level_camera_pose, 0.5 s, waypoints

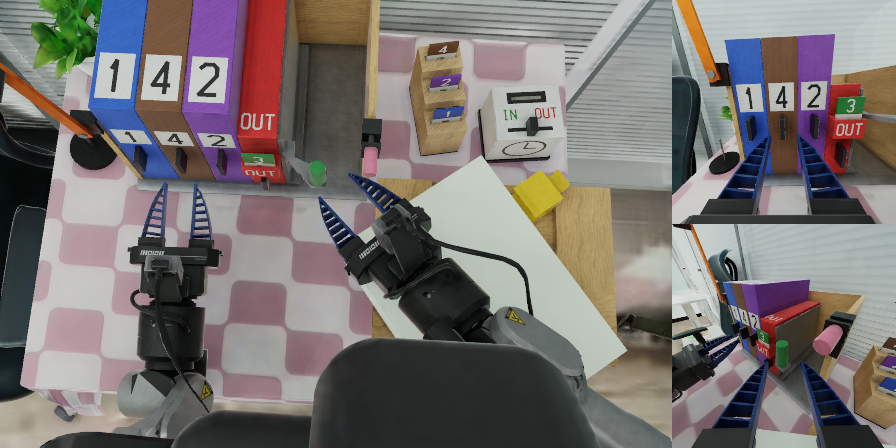R 7 917 274, -62 20 76, 77 1 63, 46. L -215 975 292, 5 -13 99, 100 1 -5, 38. Camera 1106, 0 97 25, 100 0 0
R502729318438520576577501563046 L446744323505487599600501495038

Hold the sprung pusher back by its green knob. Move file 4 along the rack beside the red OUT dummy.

R495732326438521575577500564043 L446742331505486599600500495028
